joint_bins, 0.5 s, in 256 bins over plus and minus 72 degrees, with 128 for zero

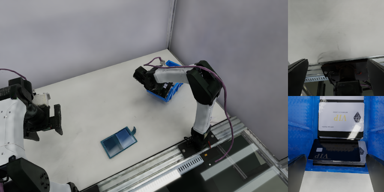R joints 23 100 67 -47 47 80, 352 -262 80, 40 -62 -67, -86 -51 -5, 88. L joints -2 85 86 -83 2 9, 247 303 200, 16 -4 -99, -17 -99 1, 87. Camera -178 82 815, 56 -26 -79, -43 -90 0

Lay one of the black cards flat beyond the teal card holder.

129 129 130 127 128 129 253 128 128 128 128 128 128 255
